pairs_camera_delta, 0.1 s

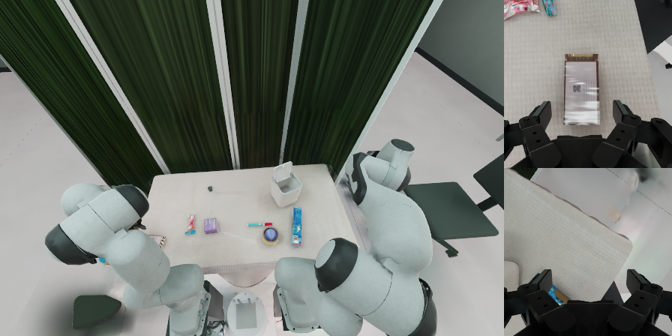R 489 129 905, 2 62 78, 56 64 -52, 85. L -572 348 1036, 43 60 68, -9 77 -63, 72. Camera 1114, -2 -62 -78

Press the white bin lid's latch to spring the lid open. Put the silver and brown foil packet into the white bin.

R: position x=+0 y=+0 z=+0 grip=-1 | L: position x=+0 y=+0 z=+0 rotation rx=+0.1 ry=+0.1 rz=+0.0
